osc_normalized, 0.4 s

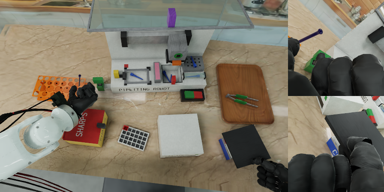R 269 -358 92, 67 74 -6, 6 4 100, 4, tips -18 -123 184, -5 -140 190, -24 -119 108, -11 -113 98, 0 -120 88. L 476 270 129, 85 49 -20, 44 -86 -26, 37, tips -48 130 201, -38 169 196, -32 128 106, -16 126 95, -5 130 83. Camera 164 13 777, 41 3 -91, 9 -100 1

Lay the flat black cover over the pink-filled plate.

[0.021, -0.049, -0.060, -0.001, -0.010, -0.021, 1.00, 0.000, 0.000, 0.000, 0.000, 0.000, 0.000, 0.000, 0.000, 0.000, 0.000, 0.000, 0.000, 0.000, 0.000, 0.000, 0.000, 0.000, 0.000, 0.000, 0.000, 0.000, 0.21, 0.000, 0.000, 0.000, 0.000, 0.000, 0.000, 0.000, 0.000, 0.000, 0.000, 0.000, 0.000, 0.000, 0.000, 0.000]
